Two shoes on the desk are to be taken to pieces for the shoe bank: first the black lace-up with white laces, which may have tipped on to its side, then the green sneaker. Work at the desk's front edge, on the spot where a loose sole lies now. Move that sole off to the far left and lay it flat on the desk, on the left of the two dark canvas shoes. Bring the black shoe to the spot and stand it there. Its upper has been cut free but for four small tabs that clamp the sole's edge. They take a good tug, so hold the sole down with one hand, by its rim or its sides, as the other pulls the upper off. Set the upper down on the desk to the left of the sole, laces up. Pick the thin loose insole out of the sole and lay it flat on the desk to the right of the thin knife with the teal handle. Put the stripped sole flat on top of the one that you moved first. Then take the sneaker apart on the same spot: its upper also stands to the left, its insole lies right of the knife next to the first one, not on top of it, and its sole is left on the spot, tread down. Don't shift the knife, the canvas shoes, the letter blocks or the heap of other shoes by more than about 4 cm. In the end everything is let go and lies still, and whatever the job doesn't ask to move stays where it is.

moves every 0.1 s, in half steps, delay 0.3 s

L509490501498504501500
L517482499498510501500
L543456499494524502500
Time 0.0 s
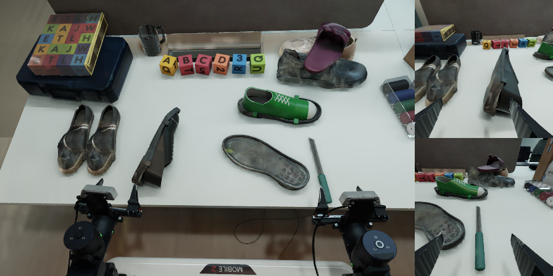C562 R574691308500524597600498501088 L429688316509521597599503490088

L565440501491536504500
L588450509490550508500
L599470513489556511500
L603484518490560513500
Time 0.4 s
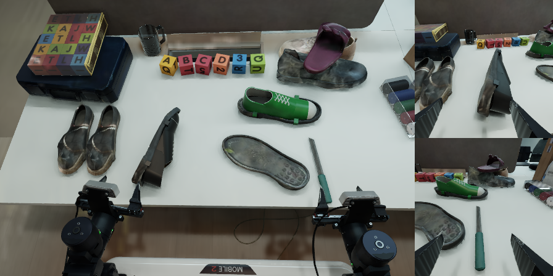C562 R574691308500524597600498501088 L434683316518525595598503481088

L602484522495562513500
L603490524496562512500
L605492523498562512500
L609496522498562512500
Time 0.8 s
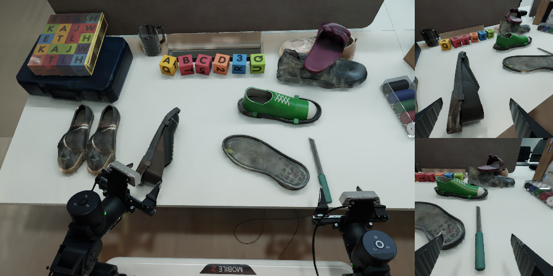C562 R574691308500524597600498501088 L453679319548537580585505447088

L611500521499562513500
L614506520501562513500
L615514515500564515500
L618524512500564515500
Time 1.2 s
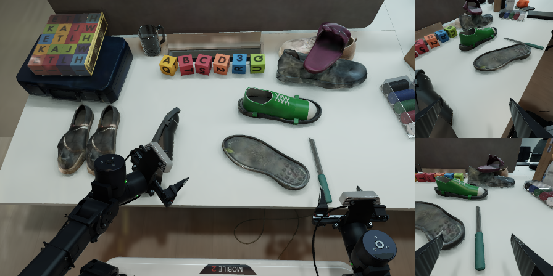C562 R574691308500524597600498501088 L473680324571546553557507418088

L618528512502562516500
L620534508502562516500
L622534508502562516500
L622536506502564516500
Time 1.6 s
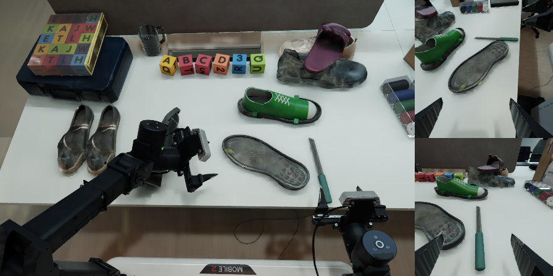C562 R574691308500524597600498501088 L497684329581555522520509402088

L619538505502564516500
L603534498500558515500
L586530492497552514500
L556518490496536510500
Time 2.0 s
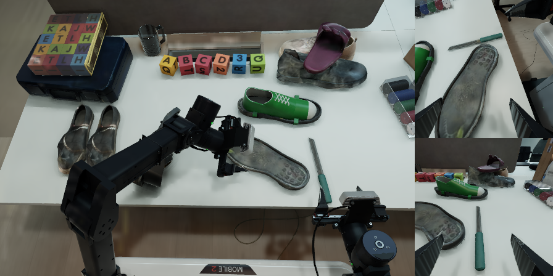C562 R574691308500524597600498501088 L522692334577564492480512403088

L530512483495524509500
L511500485495514504500
L498496486496506502500
L497494488
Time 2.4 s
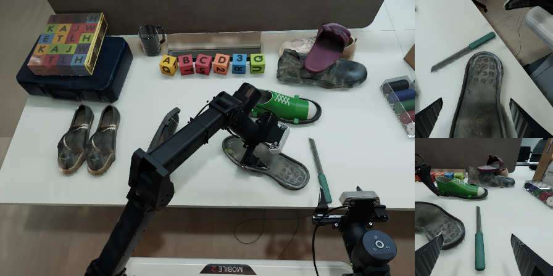C562 R574691308500524597600498501088 L539698336566570472453510413088

L499490492
L502484495
L502484495
L502486495
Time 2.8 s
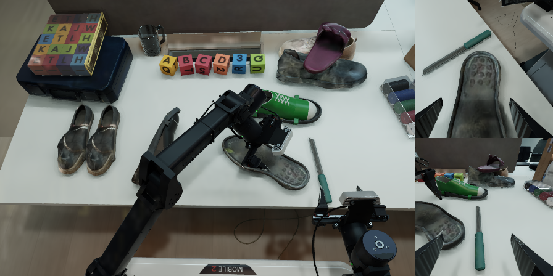C562 R574691308500524597600498501088 L539700335563571469449508414088

L500488494
L500492496
hold
hold
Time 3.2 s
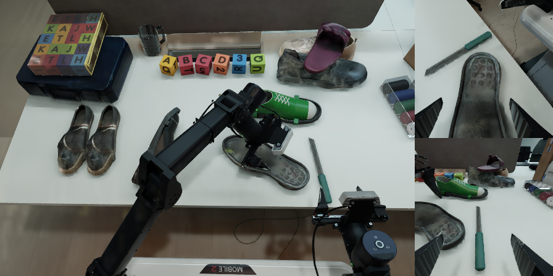C562 R574691308500524597600498501088 L539699335564571469449509414088

L499504498
L500504500
L500502500
hold
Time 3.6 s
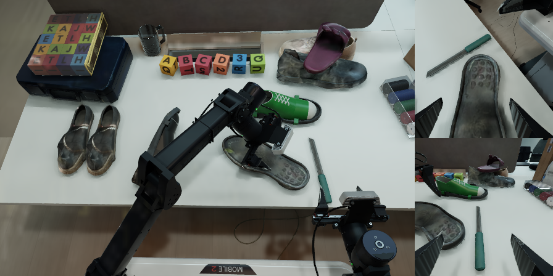C562 R574691308500524597600498501088 L539698335564570469449508414088

hold
hold
hold
L511504495497502499500
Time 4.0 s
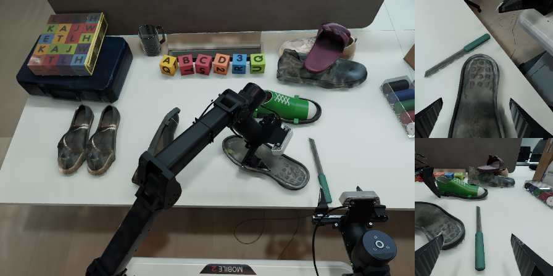C562 R574691308500524597600498501088 L539698334564570468449508414088

L521506489497502497500
L540520472491502495500
L556530464488502492500
L545524473491502493500
L544524475491502493500
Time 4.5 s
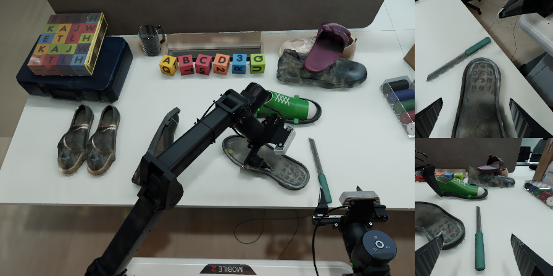C562 R574691308500524597600498501088 L542698333565569468448509415088

L550526475491500493500
L548526474491500493500
L552526468491502493500
L557530470488502492500
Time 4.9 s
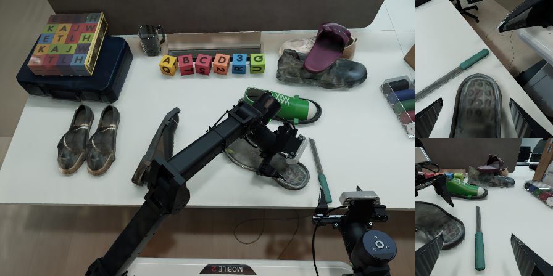C562 R574691308500524597600498501088 L551702327568563463447507416088

L541530479490500496500
L521538487491500504500
L510544498495498509500
L493550503495498513500
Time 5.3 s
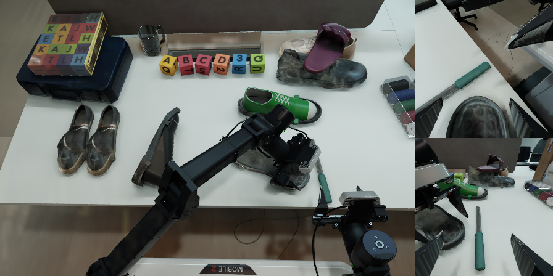C562 R574691308500524597600498501088 L561707321570558458446505416088

L482548508495498515500
L474528515498498512500
L466518523501498508500
L465512525503498507500
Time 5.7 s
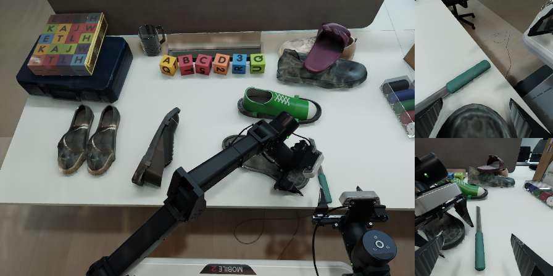C562 R574691308500524597600498501088 L563713320568558456445501416088

L467508525502500506500
L472498522504500505500
L475502519
L482514510502500506500
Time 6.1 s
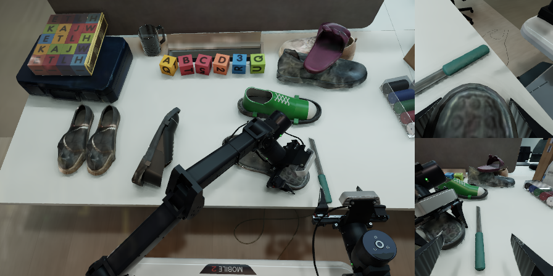C562 R574691308500524597600498501088 L557717323566561456446498416088

L489518505
L494514502500498504460
L495510504502498504460
L495508504502498504460
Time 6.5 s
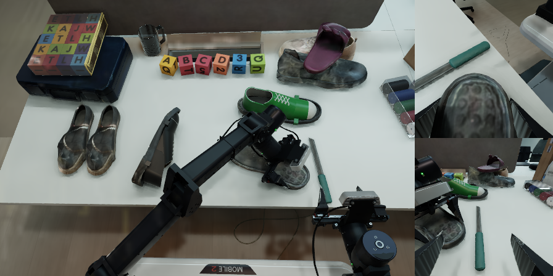C562 R574691308500524597600498501088 L554715326566561456445499416088

L494508502502498504460
L494508502500498504460
L494498502
L492486501
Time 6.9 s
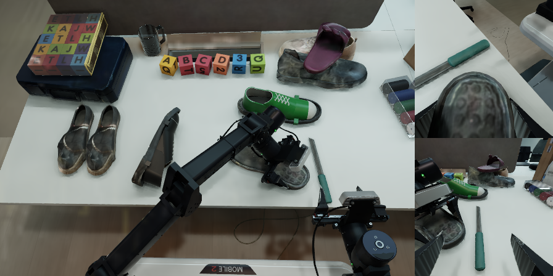C562 R574691308500524597600498501088 L554715326566561456445499416086

L484462498
L478440494
L469422493
L468412496504502490490
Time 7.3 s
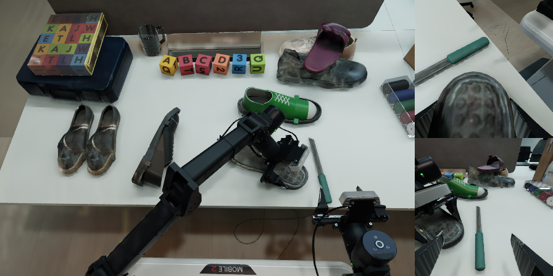C562 R574691308500524597600498501088 L553715326564564457446497416086

L478432498504502490490
L486454497501502493490
L495472493500502494490
L499480492500502494490
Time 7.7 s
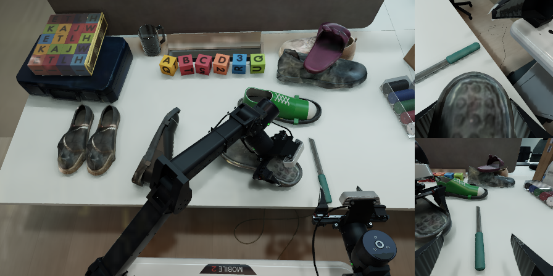C562 R574691308500524597600498501088 L546705325563565457446496416086

L503478497501500493490
L506478500501500491490
L506478500501500491490
L506478498501502493490
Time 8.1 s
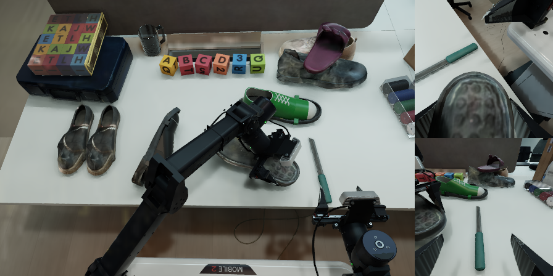C562 R574691308500524597600498501088 L544703324562565457446496416086

L506482498500502494490
L503488497
L500496496
hold
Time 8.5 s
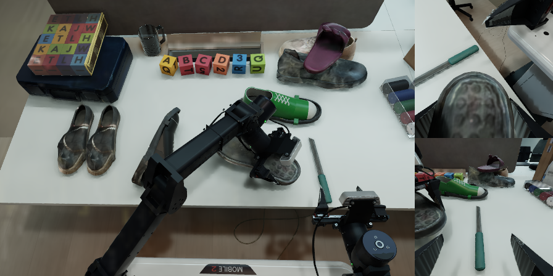C562 R574691308500524597600498501088 L545701325564564457446498416086

hold
hold
L493488503501500497490
L485476506
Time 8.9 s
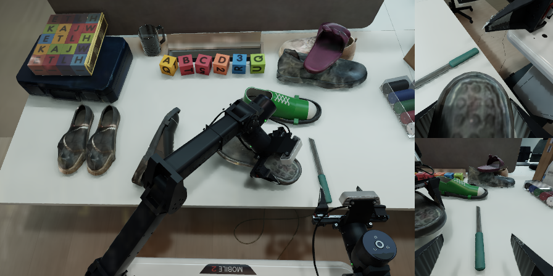C562 R574691308500524597600498501088 L545700324564563457446498416086

L468446516507500491490
L453424522510500487490
L429408532510494487490
L409410536508488488490
L387442541504478494490
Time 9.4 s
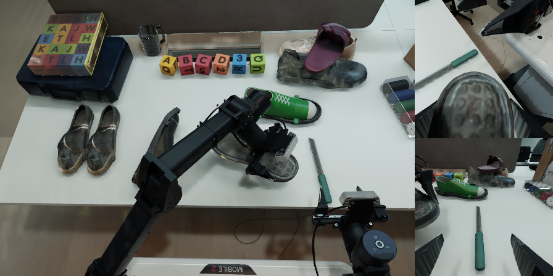C562 R574691308500524597600498501088 L541694326566562458446501416086

L378468544501468497490
L374490550500460500490
L375498554498458501490
L373502555496456502490
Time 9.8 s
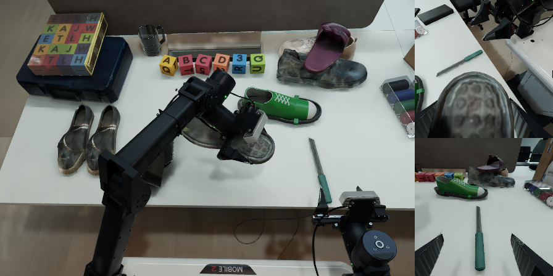C562 R574691308500524597600498501088 L521678333574559468456508411086

L373504553494456502490
L372504551494456502490
L371504549494456502490
L371504549494456502490
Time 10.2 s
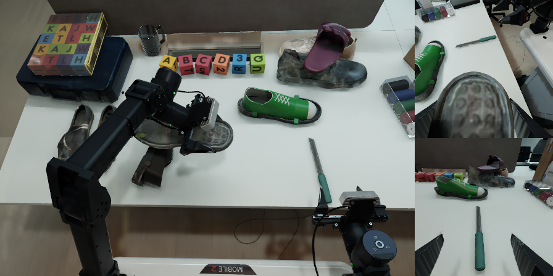C562 R574691308500524597600498501088 L495676342580559489482506402086

L369504550493456505490
L368506548493454505490
L365508545493454505490
L362510544495454504490
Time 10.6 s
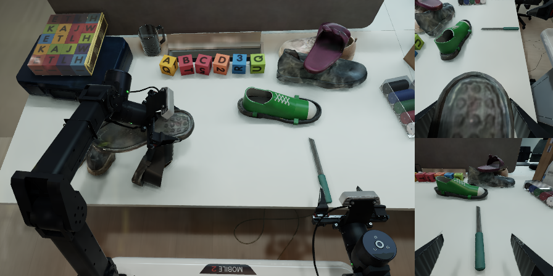C562 R574691308500524597600498501088 L469676352579560511512502401086

L360510543495452504490
L358510539497450503490
L359510535497450503490
L356508534497450503490
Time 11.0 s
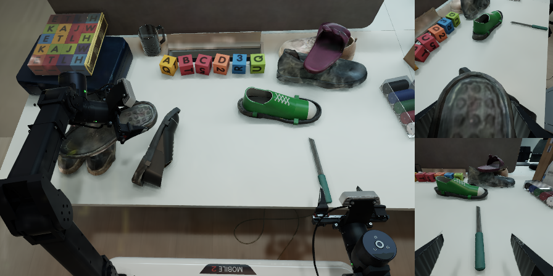C562 R574691308500524597600498501088 L443676360572561532541499409086

L354508535497450503490
L354510539499450503490
L353514537497448503490
L351512538497448503490
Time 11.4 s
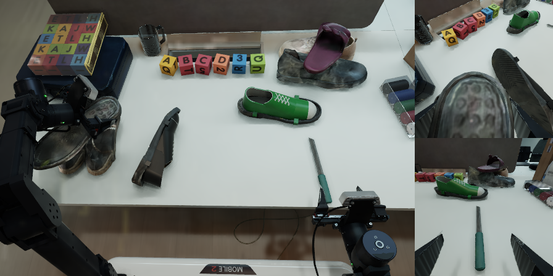C562 R574691308500524597600498501088 L416675365559562553568498426086

L349510537499448503490
L346514536499448503490
L346518536499448503490
L355544532497454503490
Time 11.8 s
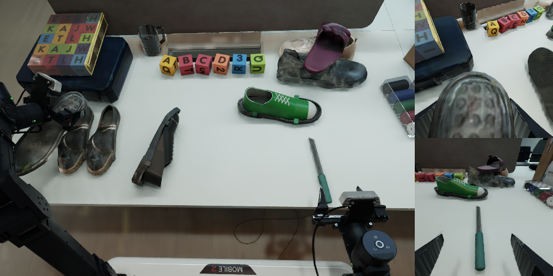C562 R574691308500524597600498501088 L389676371539562568587498451086

L364570528499460503490
L385600520499472503490
L398616516500480504490
L426610514500486504490
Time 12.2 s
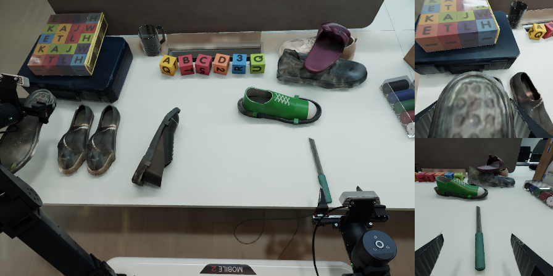C562 R574691308500524597600498501088 L362681377518563576598498478086

L448604511500490506490
L471588508500494506490
L481580506502496506490
L484558504502496506490
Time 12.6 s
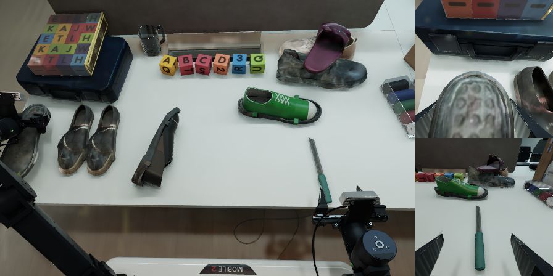C562 R574691308500524597600498501088 L347702378511564576599497489086

L485540506500496506490
L485520506500496504490
L486514504500496504490
L488510503500496504514
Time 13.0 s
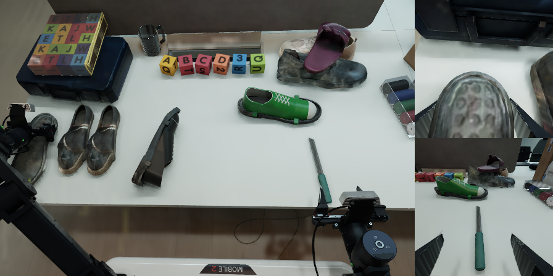C562 R574691308500524597600498501088 L346715378510564576599497489086

L488508503500496504500
L488510503
L488510503
L490510502
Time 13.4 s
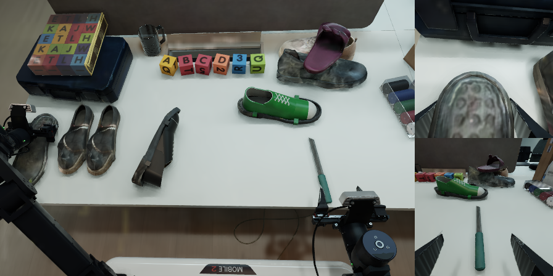C562 R574691308500524597600498501088 L346715379510563577599497489087

L493504509
L492498518
L497466508
L501440493
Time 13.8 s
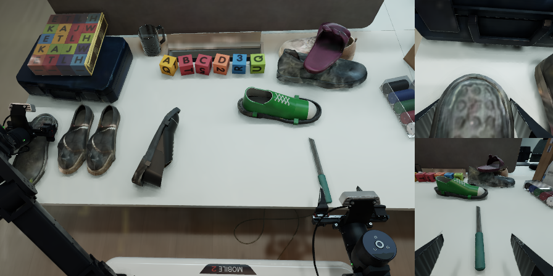C562 R574691308500524597600498501088 L345715380509563577599499489087

L499416466490496498500
L493400447485494500500
L488416429475492502500
L490438420468490500500
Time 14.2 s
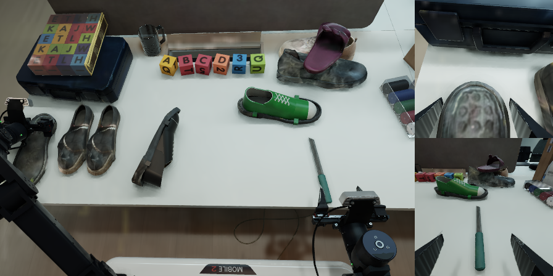C562 R574691308500524597600498501088 L344709380507565576600499491087

L499468435471492499500
L503480455480496498500
L505492476490500498500
L505496487
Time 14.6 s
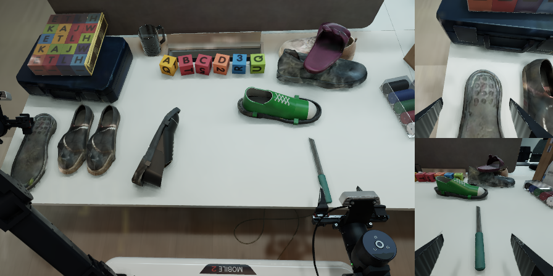C562 R574691308500524597600498501088 L341693370501574567600501497087

L505500491
L507498495
L507498495
L507498495
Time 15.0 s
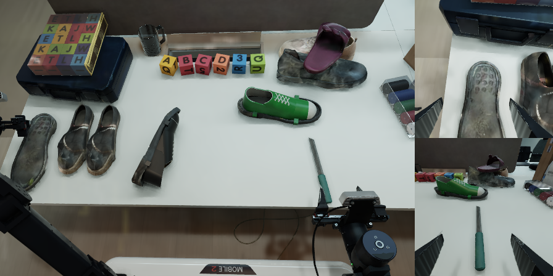C562 R574691308500524597600498501088 L340691366501578563600500498087

L505498496
L504498498
hold
hold
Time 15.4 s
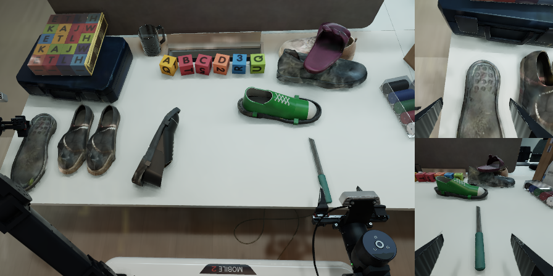C562 R574691308500524597600498501088 L341691365501578562600500498087

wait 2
L513492499
L523484499498502501500
L549464497493504505500
L574454495490504508500
L607460492488506512500
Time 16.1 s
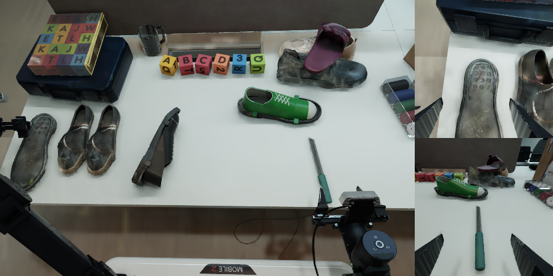C562 R574691308500524597600498501088 L342690365502578562600500498087

L624470490486506514500
L627488488485506515500
L625498489485506517500
L624502490485504517500
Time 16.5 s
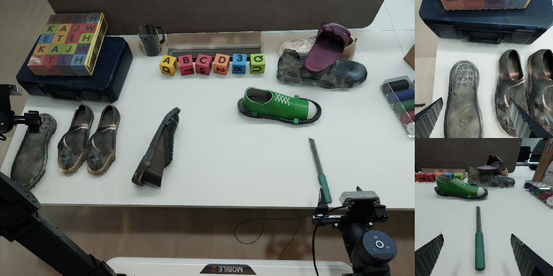C562 R574691308500524597600498501088 L359682363500582557600505492087

L624502492485504517500
L626502491486504519500
L625504487486502519500
L624504485486502519500
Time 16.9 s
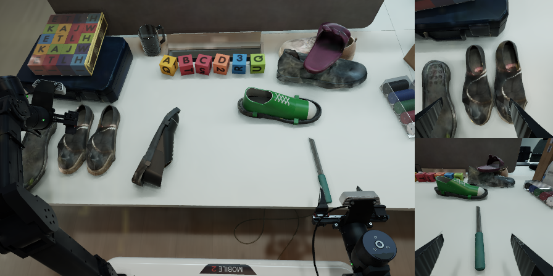C562 R574691308500524597600498501088 L386680361496587549598514483087

L624504485486502519500
L623506483486502519500
L624504485486502519500
L623508488487502521500
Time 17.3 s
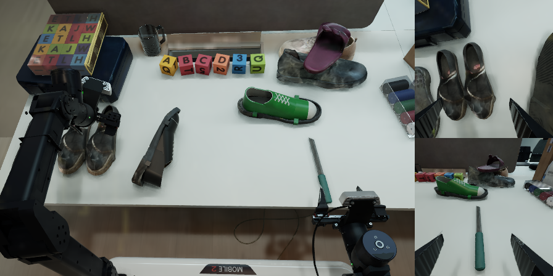C562 R574691308500524597600498501088 L414680359489590543594523475087

L623512488487502521500
L608512488489500520500
L593514489491498519500
L558512493494498518500
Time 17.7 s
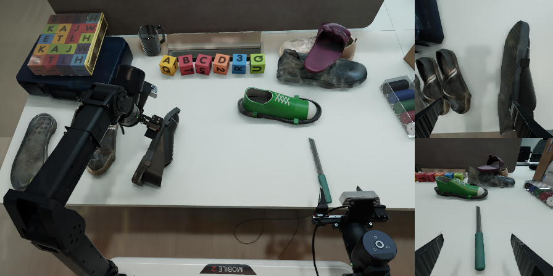C562 R574691308500524597600498501088 L441679356482591537589531466087

L533510495497498514500
L508506499499496509500
L495504504500494506500
L493504505500496506500
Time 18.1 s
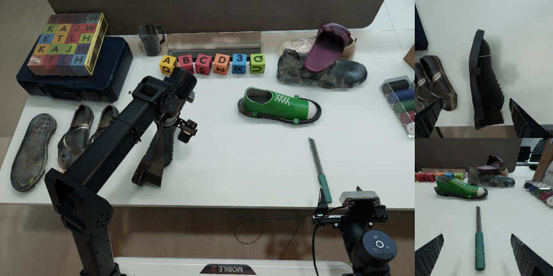C562 R574691308500524597600498501088 L459681354476592532585536461087

L493504505500498506500
L494504502500498506500
L494504502500498506500
L496504502
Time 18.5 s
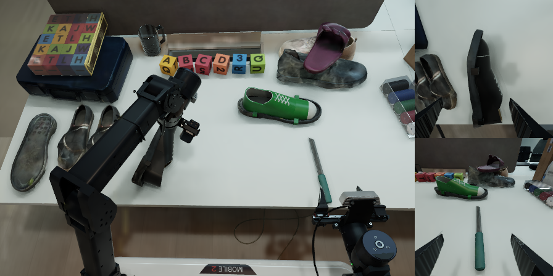C562 R574691308500524597600498501088 L460681354475591532585537462087

hold
hold
hold
L498512501496498502500
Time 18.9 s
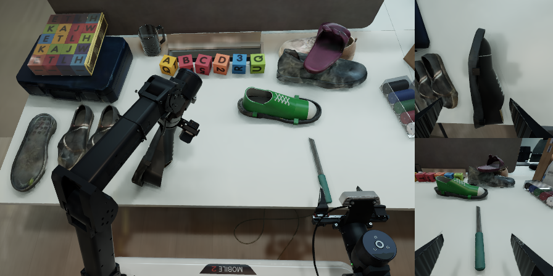C562 R574691308500524597600498501088 L459682354472591531584539463087

L497522503493496503500
L493548503482492508500
L490566502474488511500
L491550499480490508500
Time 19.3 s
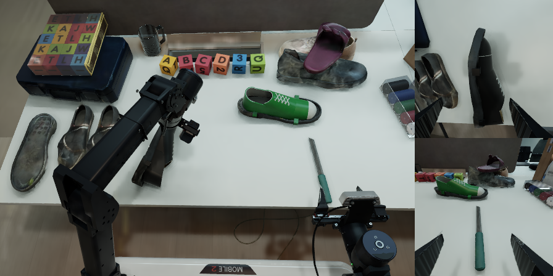C562 R574691308500524597600498501088 L459683355471591530584539463087

L490542498486494504500
L488542503490494502500
L486552504492496501500
L484552504
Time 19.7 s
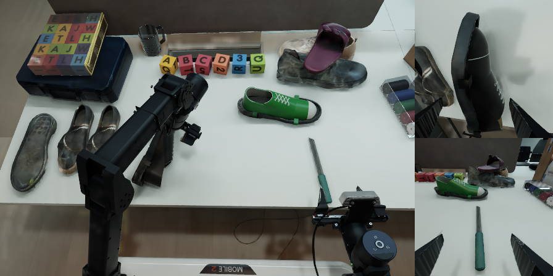C562 R574691308500524597600498501088 L458693355464592517583540462087

L488544507
L487544510
L490536508
L492528508
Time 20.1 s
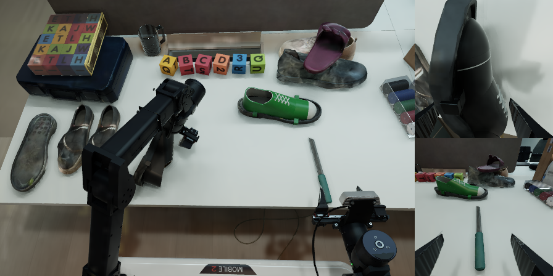C562 R574691308500524597600498501088 L455702356461591512584540463087

L497516503
L500508500
L502504499498502496460
L502504499498502496460
